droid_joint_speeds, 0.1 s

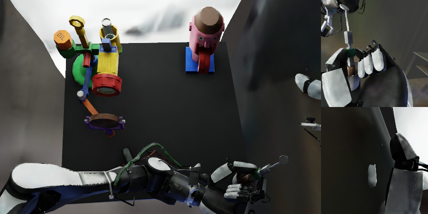R joints -53 -41 64 -113 -42 152, 513 -371 147, 75 66 1, -65 74 15, 24, tips 43 91 60, 44 42 66, 24 70 -1, 38 69 -17, 50 68 -32. L joints 40 -106 82 77 -49 146, 278 -231 106, 57 -82 7, -81 -58 -11, 16, tips 23 -88 74, 22 -44 75, 20 -72 15, 37 -71 4, 53 -69 -8. Camera 150 -3 854, 37 -2 -93, -3 -100 0

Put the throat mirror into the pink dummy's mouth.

[0.00, 0.00, 0.00, 0.00, 0.00, 0.00, 0.68, 0.000, 0.000, 0.000, 0.000, 0.000, 0.000, 0.000, 0.000, 0.000, 0.000, 0.000, 0.000, 0.000, 0.000, 0.000, 0.00, 0.00, 0.00, 0.00, 0.00, 0.00, 0.54, 0.000, 0.000, 0.000, 0.000, 0.000, 0.000, 0.000, 0.000, 0.000, 0.000, 0.000, 0.000, 0.000, 0.000, 0.000]
